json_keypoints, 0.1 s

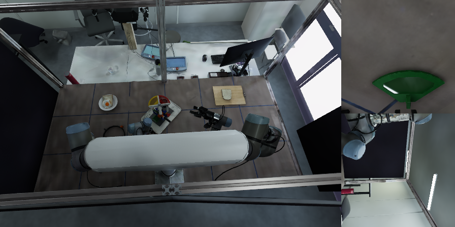R 378 -203 471, 34 92 21, -8 -19 98, 87. L 245 259 91, -32 36 -88, -76 -65 1, 16. Camera -192 -6 1651, 42 -3 -91, -7 -100 0
{"right": {"points": [337.4, -313.7, 446.4, 382.0, -193.2, 419.0, 373.4, -213.7, 523.6]}, "left": {"points": [283.0, 215.3, 196.0, 231.3, 246.9, 90.8, 258.7, 270.4, 90.6]}}

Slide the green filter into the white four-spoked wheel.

{"right": {"points": [337.7, -313.6, 446.4, 382.3, -193.1, 418.7, 373.6, -213.6, 523.9]}, "left": {"points": [239.7, 244.9, 171.0, 188.3, 280.4, 67.0, 216.0, 302.9, 67.0]}}
